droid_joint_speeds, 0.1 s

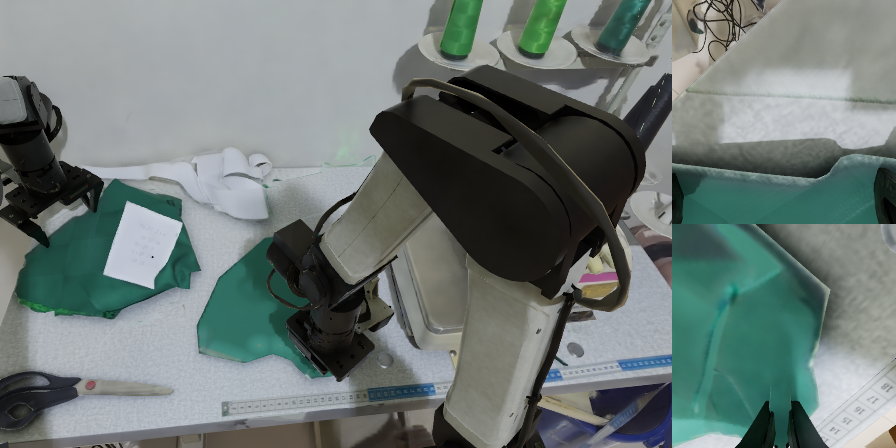R joints 31 103 32 -17 0 87, 189 -103 26, 2 2 -100, -82 -57 -3, 8. L joints 8 154 122 -58 0 -41, 493 292 19, 0 0 -100, 76 -65 0, 93. Camera -93 -20 654, 64 -17 -75, -16 -98 8

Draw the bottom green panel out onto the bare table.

[0.00, 0.04, -0.01, 0.05, 0.00, 0.00, 0.72, 0.00, 0.00, 0.00, 0.00, 0.00, 0.00, 0.05]
